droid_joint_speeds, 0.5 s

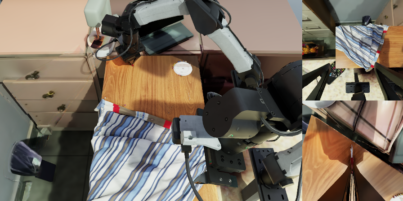R joints -16 134 109 -59 5 40, 451 -315 15, 6 -11 -99, -83 -56 1, 6. L joints 13 77 98 -84 7 10, 274 212 307, 47 -1 -88, 1 -100 1, 98. Camera 368 405 797, 0 -56 -83, -100 0 0

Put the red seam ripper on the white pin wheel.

[-0.03, -0.34, -0.20, -0.11, -0.04, -0.36, 1.00, 0.00, 0.00, 0.00, 0.00, 0.00, 0.00, 0.00]
